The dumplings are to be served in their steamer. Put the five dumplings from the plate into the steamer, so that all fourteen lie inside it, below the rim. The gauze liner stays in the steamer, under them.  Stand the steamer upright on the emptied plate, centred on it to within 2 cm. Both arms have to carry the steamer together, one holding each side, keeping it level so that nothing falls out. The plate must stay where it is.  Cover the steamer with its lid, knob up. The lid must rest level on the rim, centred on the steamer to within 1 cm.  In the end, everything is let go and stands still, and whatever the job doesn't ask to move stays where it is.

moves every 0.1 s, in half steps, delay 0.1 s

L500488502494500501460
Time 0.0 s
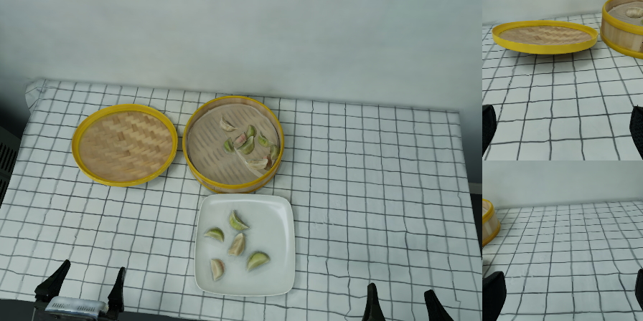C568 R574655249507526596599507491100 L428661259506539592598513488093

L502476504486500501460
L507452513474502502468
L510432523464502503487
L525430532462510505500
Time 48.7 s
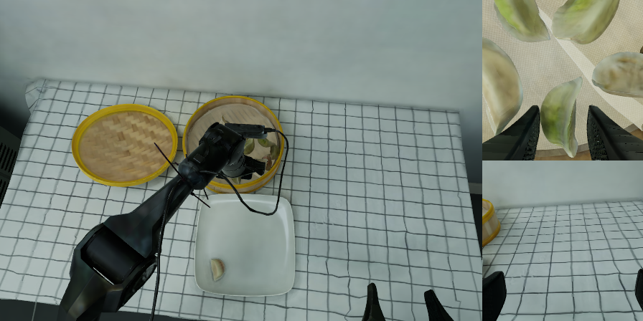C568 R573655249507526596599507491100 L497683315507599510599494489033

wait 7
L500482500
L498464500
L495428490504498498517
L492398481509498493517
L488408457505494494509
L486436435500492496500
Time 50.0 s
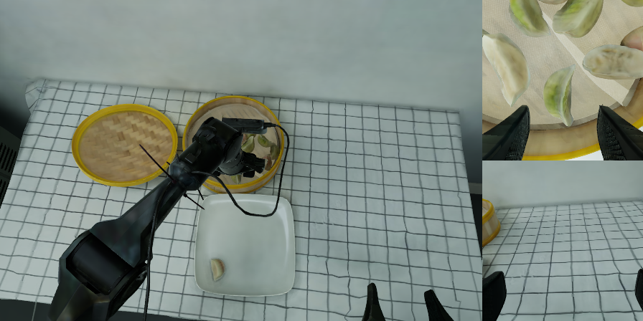C568 R573655249507526596599507491100 L496669313510598514599491488049

L486468431494490499500
L485490425492490501500
L485500423492488501500
L485504421492488501500
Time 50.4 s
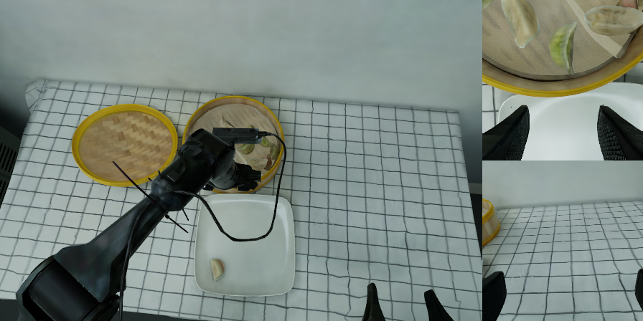C568 R573655249507526596599507491100 L493665298509599510599492493049

L485504421494488501500
L483504419498488498500
L485504421500488496500
L485506421500488496500
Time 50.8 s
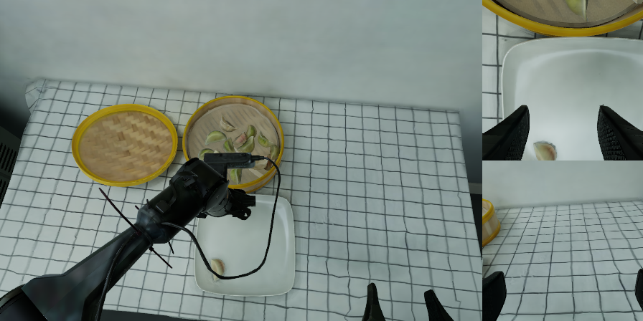C568 R573655249507526596599507491100 L490666286509599508600492498049

L485506421500488496500
L483506421500488496500
L485504425500488496500
L487504437500490498500
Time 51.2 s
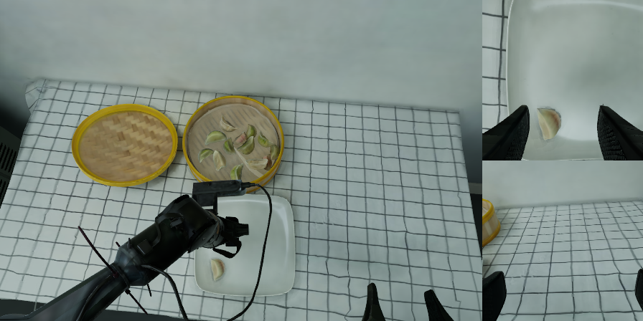C568 R573655249507526596599507491100 L487666270510599508599489503049

L490504449500490498500
L490504459500492498500
L491504467500494498500
L494502480
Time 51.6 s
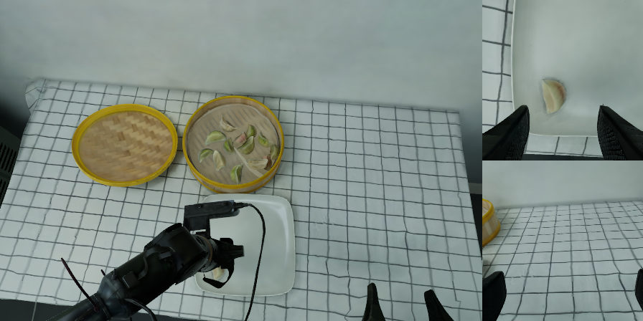C568 R573655249507526596599507491100 L485666263511599508599488506049

L497502484
L497502486500496500500
L497504486
L497504486500494500500
